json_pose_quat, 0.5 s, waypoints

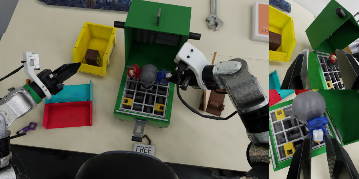R 355 -80 165, 27 67 -69, 91 -42 -6, 14. L 348 189 193, 80 -58 -17, -32 -64 70, 36. Camera 81 -3 683, 40 4 -92, 11 -99 0
{"right": {"position": [0.355, -0.080, 0.165], "rotation": [0.233, -0.781, -0.485, -0.317], "gripper": 0.014}, "left": {"position": [0.348, 0.189, 0.193], "rotation": [0.417, 0.762, 0.061, 0.491], "gripper": 0.036}}

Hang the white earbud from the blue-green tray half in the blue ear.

{"right": {"position": [0.355, -0.079, 0.156], "rotation": [0.240, -0.782, -0.483, -0.314], "gripper": 0.000}, "left": {"gripper": 0.037}}
